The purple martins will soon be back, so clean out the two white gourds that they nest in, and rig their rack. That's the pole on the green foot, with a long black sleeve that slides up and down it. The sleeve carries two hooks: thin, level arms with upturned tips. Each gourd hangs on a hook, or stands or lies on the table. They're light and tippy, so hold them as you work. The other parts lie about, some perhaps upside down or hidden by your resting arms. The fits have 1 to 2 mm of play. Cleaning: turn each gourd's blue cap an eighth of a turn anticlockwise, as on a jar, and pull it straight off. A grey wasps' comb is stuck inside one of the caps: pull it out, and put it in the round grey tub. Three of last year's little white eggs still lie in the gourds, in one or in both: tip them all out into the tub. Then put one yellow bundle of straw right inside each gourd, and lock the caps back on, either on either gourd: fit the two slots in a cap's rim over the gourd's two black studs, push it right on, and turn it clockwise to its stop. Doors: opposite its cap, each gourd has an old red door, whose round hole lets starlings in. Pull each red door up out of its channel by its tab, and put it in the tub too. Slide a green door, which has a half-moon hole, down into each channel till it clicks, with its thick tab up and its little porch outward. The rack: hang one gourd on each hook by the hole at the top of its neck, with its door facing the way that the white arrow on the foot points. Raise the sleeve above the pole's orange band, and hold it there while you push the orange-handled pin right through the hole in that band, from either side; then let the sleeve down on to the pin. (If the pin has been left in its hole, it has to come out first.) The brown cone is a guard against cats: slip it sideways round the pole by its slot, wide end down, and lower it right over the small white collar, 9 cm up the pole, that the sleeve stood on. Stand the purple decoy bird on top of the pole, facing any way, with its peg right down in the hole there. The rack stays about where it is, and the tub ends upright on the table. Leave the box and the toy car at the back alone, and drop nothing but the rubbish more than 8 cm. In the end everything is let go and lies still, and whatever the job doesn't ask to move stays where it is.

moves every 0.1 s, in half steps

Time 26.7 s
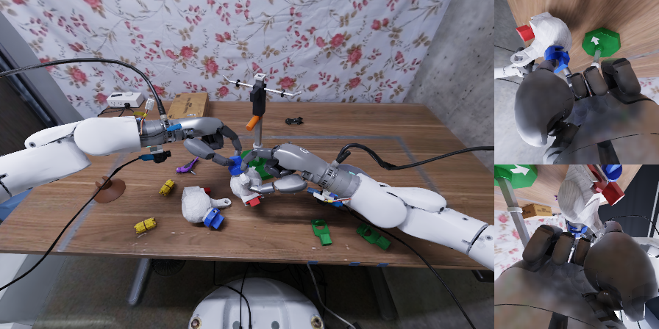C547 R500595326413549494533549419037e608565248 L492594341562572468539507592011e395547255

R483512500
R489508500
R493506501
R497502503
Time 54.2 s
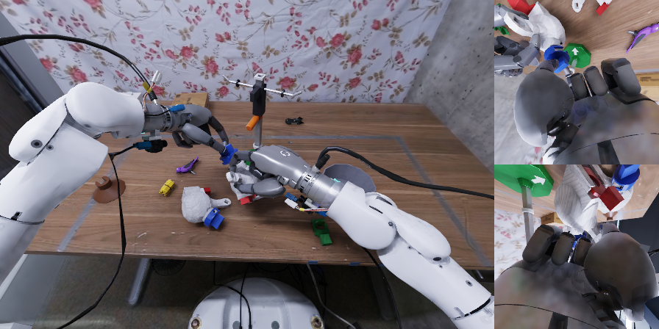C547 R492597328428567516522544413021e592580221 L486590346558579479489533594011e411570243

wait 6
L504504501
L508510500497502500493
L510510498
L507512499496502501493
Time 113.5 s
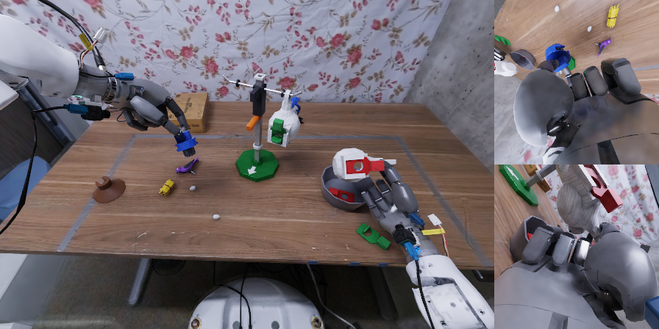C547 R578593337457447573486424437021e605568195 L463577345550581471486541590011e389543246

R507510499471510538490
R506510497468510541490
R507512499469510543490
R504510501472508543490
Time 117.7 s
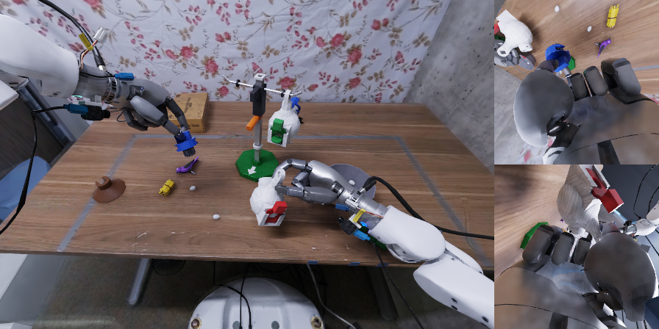C547 R514597324402515485514488402021e607571223 L463577345550581471486541590011e389543246

R419538499529466450490
R429534501526470459490
R456532505517482474490
R479530507507492490490
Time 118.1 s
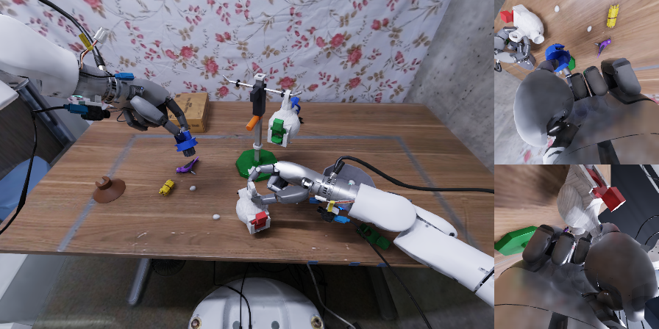C547 R502605323413541473529497404021e606572234 L463577345550581471486541590011e389543246

R497528506
R500522503
R500510503
R500504503
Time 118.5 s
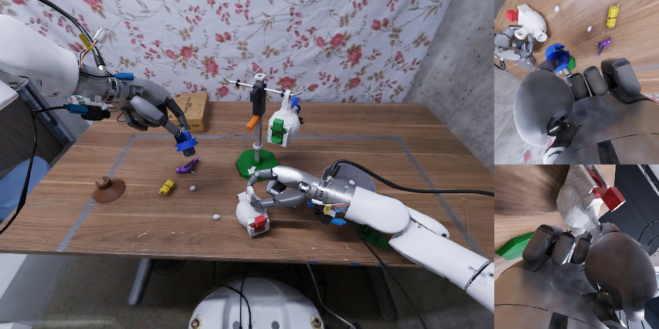C547 R502609323414542472529497404021e604573236 L463577345550581471486541590011e389543246

hold
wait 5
R497504500501500504490
R496508501501500507490
R496514501
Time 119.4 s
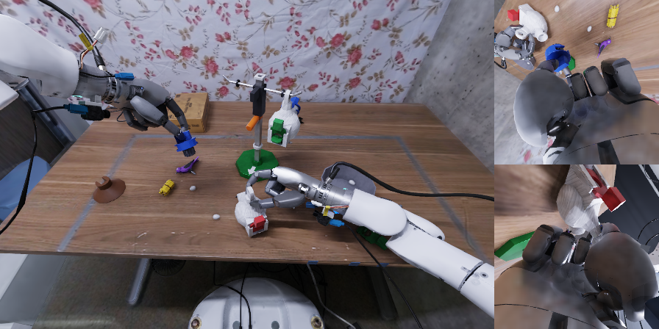C547 R501610323413540472529499404021e602573236 L463577345550581471486541590011e389543246

R499514501
R499508501
R500506500
R500506500
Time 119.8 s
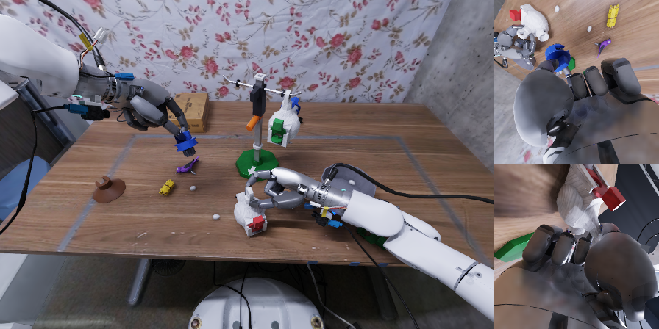C547 R501610324412539473529499404021e601574237 L463577345550581471486541590011e389543246

R501506499
R500500500
hold
hold
hold
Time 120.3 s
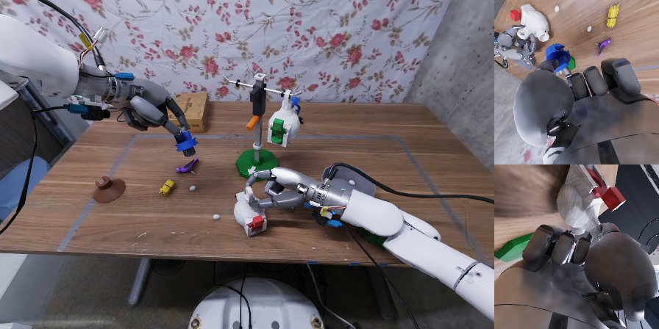C547 R501610324412539473529499404021e601574237 L463577345550581471486541590011e389544245

hold
R501500499501500501526 L518500496503500491494
R501500499501500501526 L534498491507500482494
R501500501500500500520 L576500477512500459494
R503498503 L607504468518500442494
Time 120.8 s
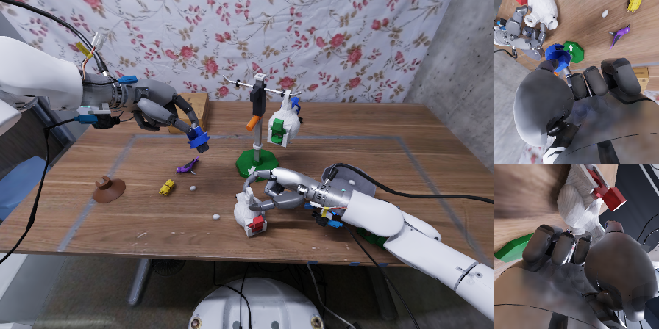C547 R501610324412539473529499404041e602574237 L473575344565573479493533594011e392551239

R514492506 L624512456519500432494
R524486510 L627514453519498429494
R544476512500504506500 L627514456518498428494
R557468514499508510500 L631516458516500429494e603584447
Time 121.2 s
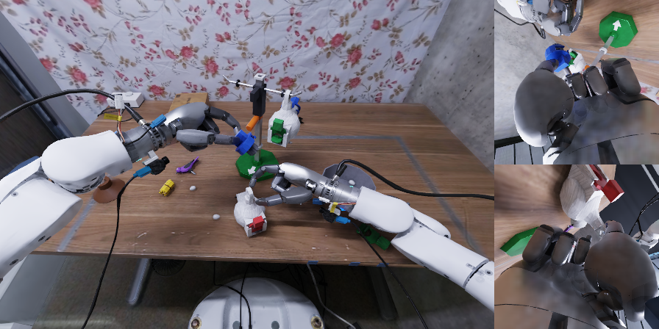C547 R507606326411536474528499404041e604573235 L498573337592538488506515599011e408571225

R581458503490526533500 L633514462518500431494e616574473
R595446492484540554500 L635510462520502430494
R602454479478546562500 L597510475511502452494
R600460475477546561500 L558510492501500473494
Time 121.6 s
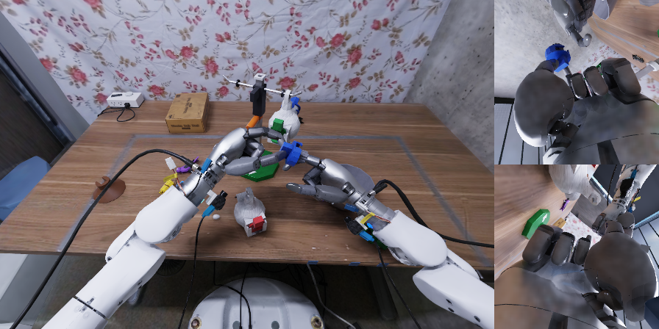C547 R526593327400499499502495400041e605573222 L519575330599502490510500599011e427581223

R596450476478548562500 L518498504503498489494
R593446476479548564500 L509500503
R555454481484534548500
R518464490488522533500
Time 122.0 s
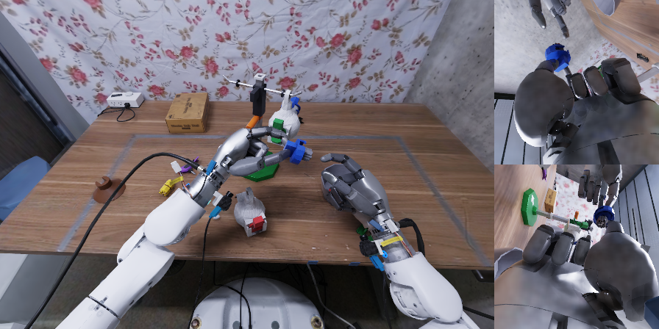C547 R540583324411465528479479405041e602574206 L520574331599499490510499599011e430582224

R494472500496512516500
R483484503500504506500
R489492503
R496494501
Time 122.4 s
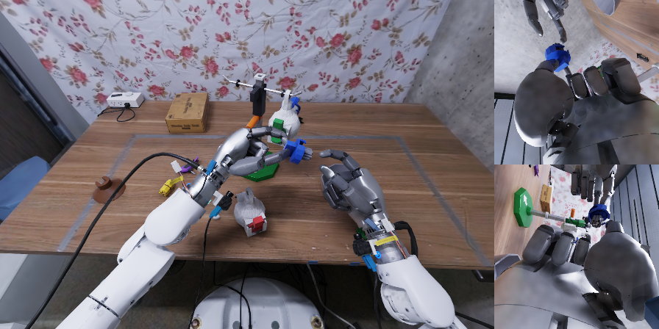C547 R538580325413461531477476406041e599575203 L520574331600499490510499600011e430582224

hold
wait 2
R486494509499500499500
R472490514
R469484512
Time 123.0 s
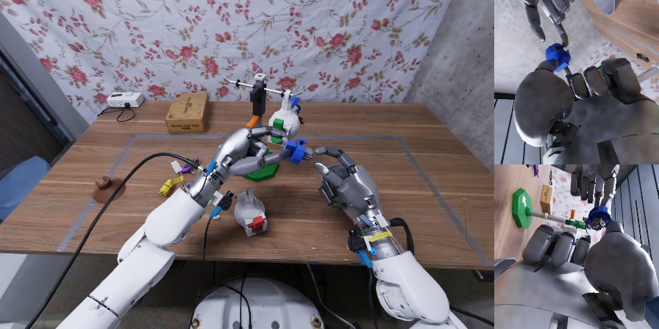C547 R535579326413462532476476406041e599575204 L520574331600499490510499600011e430582224

R473486510
R479488507
R482490507
R487494504
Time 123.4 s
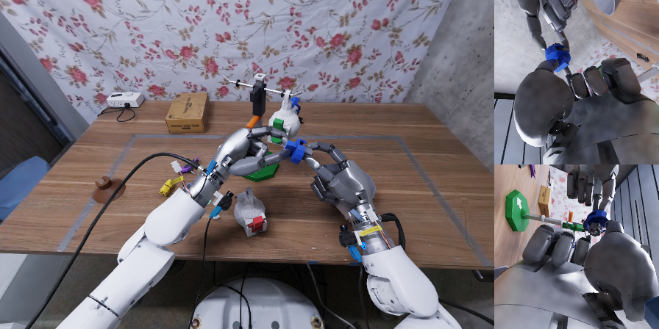C547 R531578328413462532476476406041e597576205 L520574331600499490510499600011e430582224

R492496503
R496498501
hold
hold
hold
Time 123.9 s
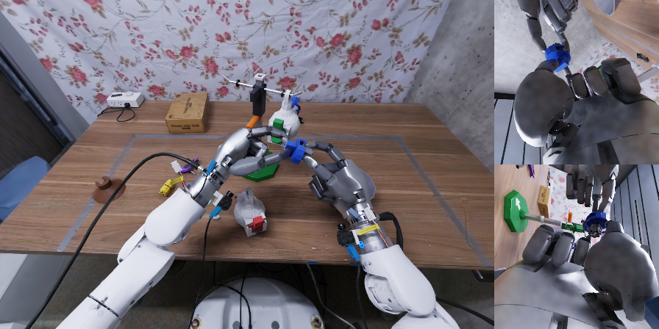C547 R531577328413462532476476406041e597577205 L520574331600499490510499600011e430582224

R500498500499500499460
R500500500499500499460
R500500497500500500482
R501500499500500500482
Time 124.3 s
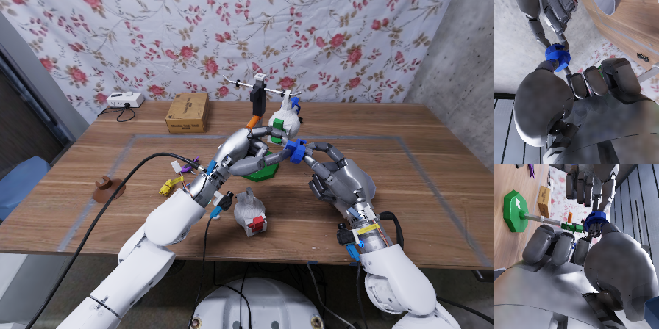C547 R530577328413462532476476406021e597576205 L521574331599499490510499600011e430582224

R500502500500500500482
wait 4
R504502499
R511502497
R511502497
R516504498
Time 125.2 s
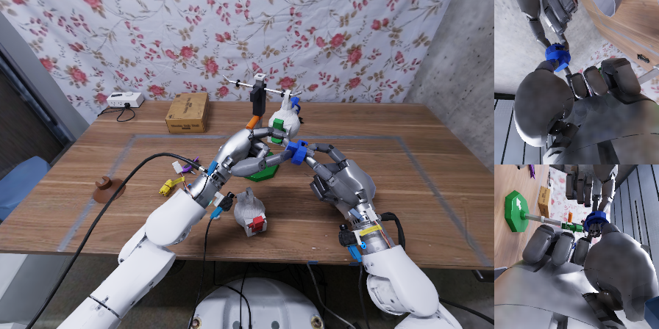C547 R531577328413462531477476406021e598576204 L521575330599499489511499599011e430582224

R517504500 L497498503
R514504500 L497498503
R513502498
R516504498
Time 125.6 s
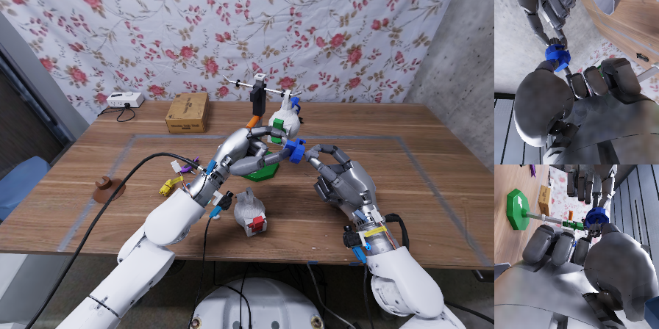C547 R534578327413462531477476406021e598576204 L520574331600499490510499600011e430582224

R513502498
R513504498
R516502498
R513502498
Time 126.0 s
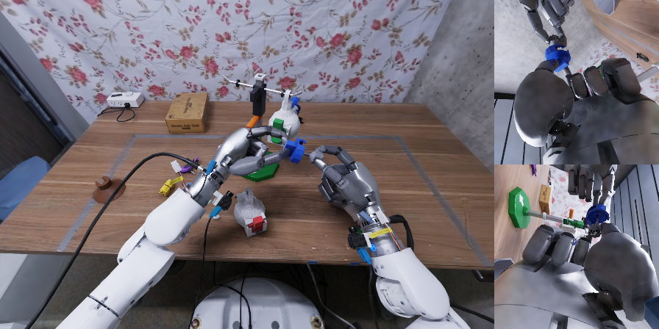C547 R536578327413462531477476406021e599575204 L520574331600499490510499600011e430582224

R513504498
R514504497
R513504498
R508502500
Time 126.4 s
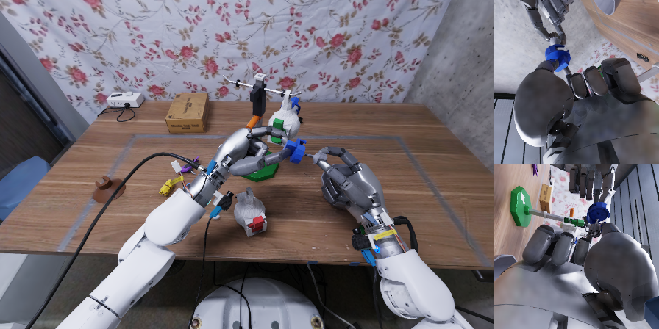C547 R538579327413462531477476406021e600574203 L520574331600499490510499600011e430582224

R504500501
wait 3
R507502499
R513502498
R535510501501500490490 L503508497500502508494
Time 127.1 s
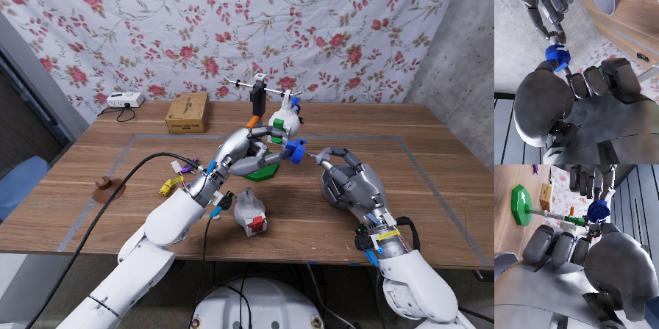C547 R540579326413463531476476406021e602573204 L521575331599500490510499599011e429582224

R557518505504500482490 L506516494502506516494
R588530527507500459490 L514542486507516541494
R605540544509498439490 L524566481512522565494
R612552554509500433490 L524568479518526573494
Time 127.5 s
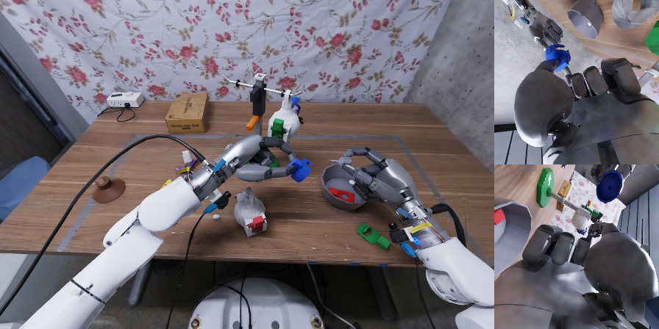C547 R556586331405489529472488405021e610568209 L525586327592532479522500598011e423580228

R605562553511502438490 L527564476518526573494
R594578547507502445490 L531570477523518573494
R590584549505502449490 L535572473528512572494
R570580540504502462490 L543580464533504569494
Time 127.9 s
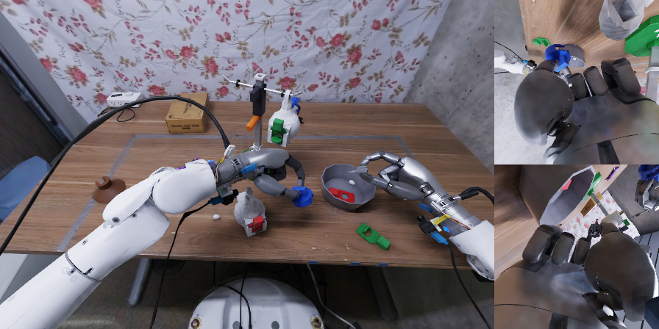C547 R574603339408524530470504405021e614566219 L530603323560578481531499595011e419577235

R554574533504502473490 L549584458540498565494
R524560521503502486490 L550580454534498551494
R509544514 L550578454527498541494
R497518509 L532566470516498524494
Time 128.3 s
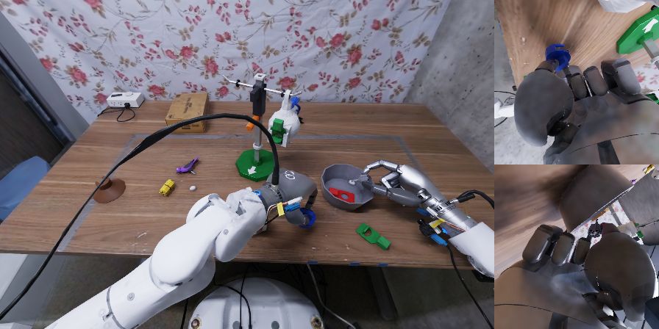C547 R579614342411533531470508405021e610569227 L537619317528596504530488595011e425580233

R499506507 L522556477504502510494
R499496504 L503540494
L497528500
L499512501
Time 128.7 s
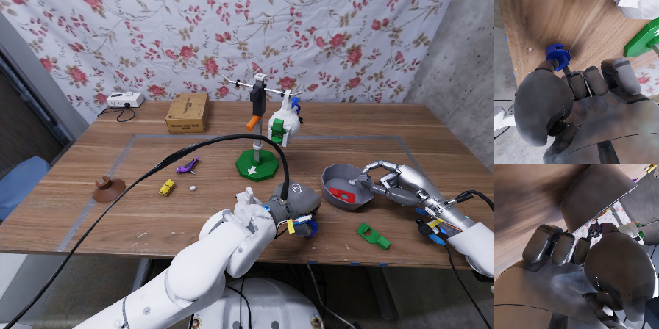C547 R579614342411533531470508405021e610569228 L539625316525597505531487594011e427581232

L500508500
L501504499
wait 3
L500506500
L500510500
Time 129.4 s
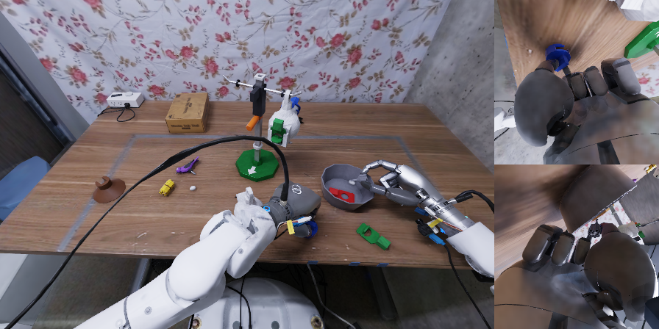C547 R578614342411532531470508405021e610569228 L539626316525597505531487594010e427581232

L499512499
L500512497
L500512497
L500500500500500500494
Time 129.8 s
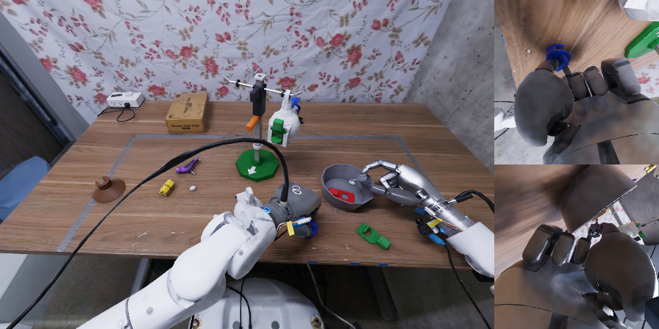C547 R578614342411532531470508405021e610569228 L539627316526596506531486594010e428581232

L500500500
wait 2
R500500500500500500526 L499502499500500500532
R500500500500500500526 L499502499500500500532
R500500500500500500520 L500502500500500500521
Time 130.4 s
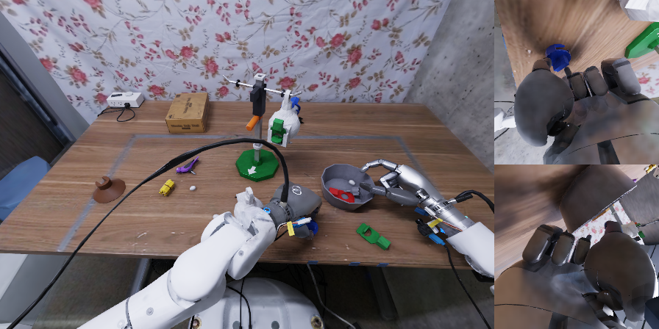C547 R578614342411532531470508405039e610569228 L539627316526596505531486594035e428581232

hold
hold
hold
hold
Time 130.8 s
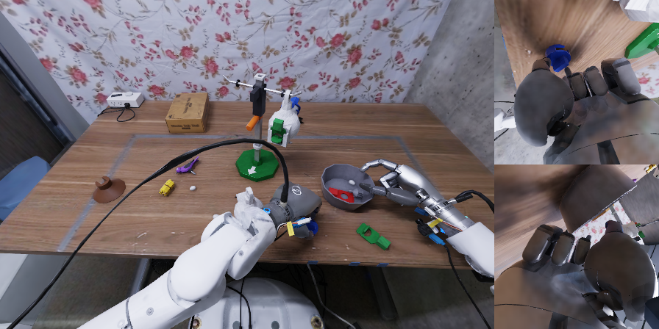C547 R578614342411532531470508405041e610569228 L539627316526596505531486594036e428581232

L500498500
R500498500 L499496499
R500484500 L496484499
R503472500 L493472499
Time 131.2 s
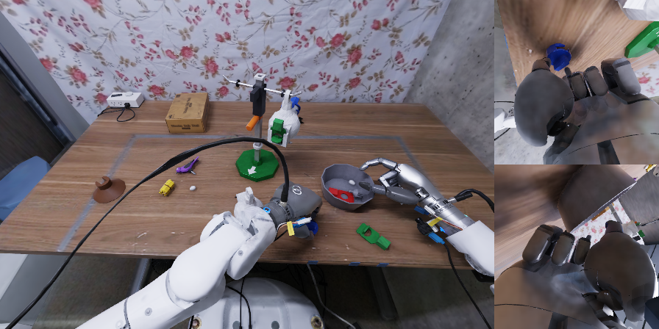C547 R578612343410532531470508405041e611568226 L539626316526596505531487594036e427581232

R483470480496504487500 L483454495500500497500
R477484475494504486500 L484466496
R450484445490502479500 L479462493501498496500
R434510430483512463500 L449452464498498479500
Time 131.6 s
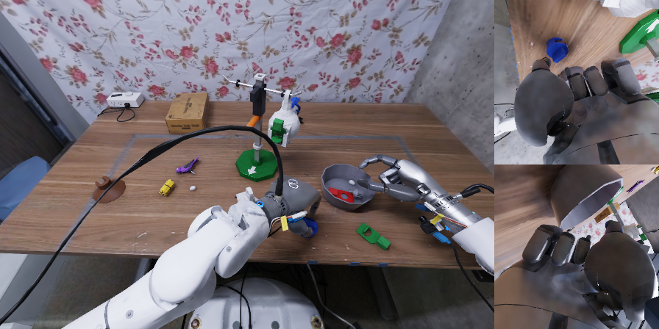C547 R574609340418545535464507407041e618561213 L536617314531595505530485594036e422579230

R437502436488506472500 L454464469500498480500
R424516420484506470500 L430478457497496480500
R454516450487508476500 L459482465498498484500
R429506436487506473500 L429484470500488483500
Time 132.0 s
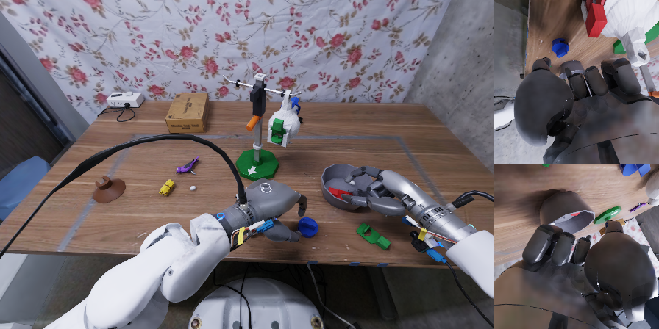C547 R562611329432564535459507409041e622552200 L526610308545589506525480595036e410573219

R457512455488508477500 L452490481498490487500
R429504441487506476500 L426492472496484484500
R454510458490506476500 L452490481497490486500
R424506446488506475500 L419504491496474487500
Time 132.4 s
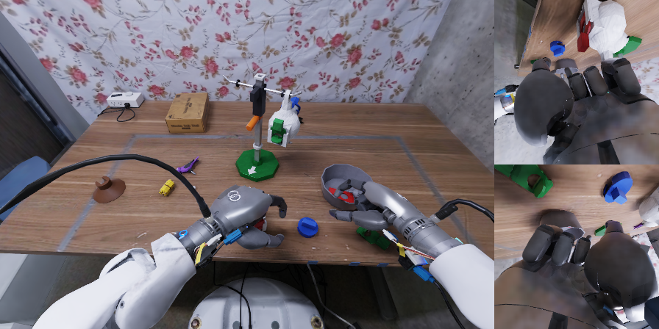C547 R554614320448578534454508411041e622551198 L515607305554583511513479597036e402566209

R424520446486512466500 L393504501494458483500
R425504457488506480500 L418510495493470490500
R443504492497500494500 L421514490493468490500
R468526513 L397502505496454482500
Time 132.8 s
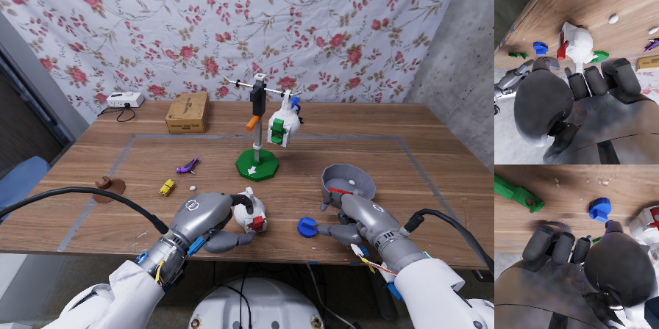C547 R543618314460587531452509413041e618558202 L497607307558578524486481597036e400559197

R480528509 L370510507493444479500
R494510506 L367512504490444479500e516470421
R501498504 L366512506490444479500e526478428
L369508508491444480500
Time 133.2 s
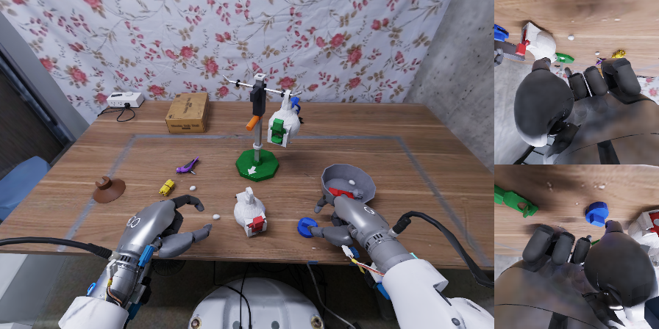C547 R541620314460587530452508413041e616561204 L472608309557570542448491585036e404556183

L376512521493442482500
L382514532493440485500
L397522553491436489500
L407526572493434493500
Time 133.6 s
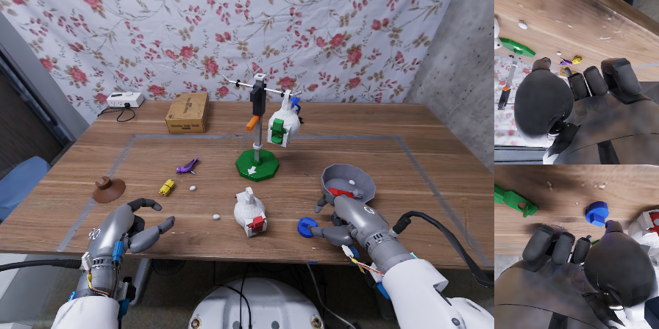C547 R541620314460587530452508413041e616561204 L448614316540571559417501555036e419563179

L430528594493434496500
L437532607493432499500
L467528602497450497500
L488528592501468496500
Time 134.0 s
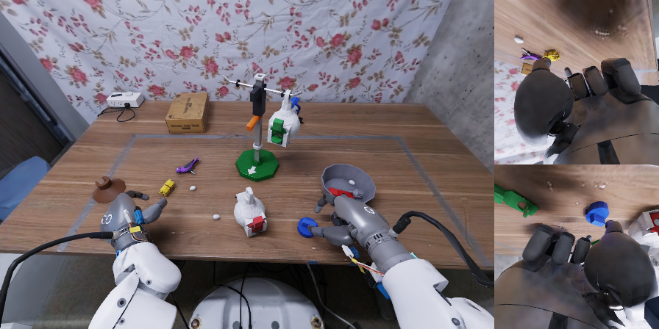C547 R541620314460587530452508413041e616561204 L436622332515574565402502519036e441581197

L494524558501484499500
L499518535
L499506516
L497502506
